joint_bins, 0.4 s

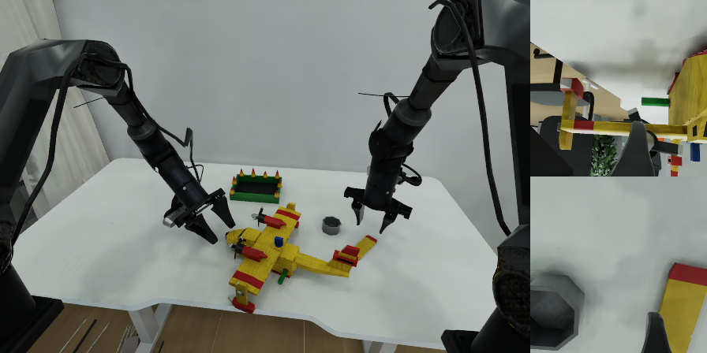R joints 8 128 -61 -10 24 47, 361 -258 63, 10 -5 -99, -48 -88 0, 48. L joints -9 136 -69 -56 61 -33, 281 93 77, -35 -67 -65, 91 -41 -7, 59. Camera -175 -57 511, 85 9 -52, 11 -99 0

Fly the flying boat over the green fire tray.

124 131 123 144 137 130 116 129 139 126 110 126 142 153
